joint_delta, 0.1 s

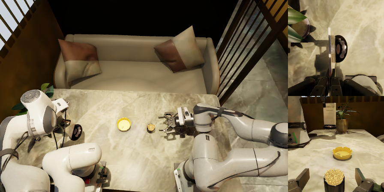R joints 83 -62 -119 -162 16 147 -136, 290 -116 106, -3 98 -22, 100 3 0, 88. L joints 14 -76 19 -172 20 100 16, 183 436 269, 5 3 -100, 0 -100 -3, 4. Camera -177 -13 1165, 54 0 -84, 2 -100 1

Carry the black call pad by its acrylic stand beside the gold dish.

L433582464507447567437496
